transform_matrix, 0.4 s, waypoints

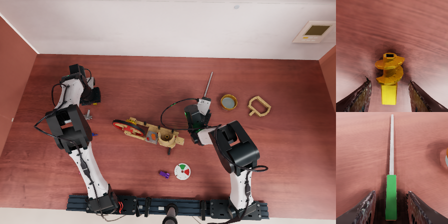R 458 -131 13, 82 -26 -51, -30 -95 0, 37. L 467 407 17, 13 3 -99, 24 -97 0, 43. Camera 47 17 934, 38 2 -93, 4 -100 -1
right matrix: 0.490 -0.297 0.819 0.458 -0.151 -0.955 -0.256 -0.131 0.859 0.002 -0.513 0.013; gripper: 0.037
left matrix: 0.962 0.239 0.129 0.467 0.237 -0.971 0.027 0.407 0.131 0.004 -0.991 0.017; gripper: 0.043

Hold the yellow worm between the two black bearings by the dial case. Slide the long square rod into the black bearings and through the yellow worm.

right matrix: 0.491 -0.291 0.821 0.460 -0.143 -0.957 -0.253 -0.130 0.859 0.007 -0.512 0.013; gripper: 0.038
left matrix: 0.963 0.239 0.121 0.466 0.237 -0.971 0.027 0.407 0.124 0.003 -0.992 0.015
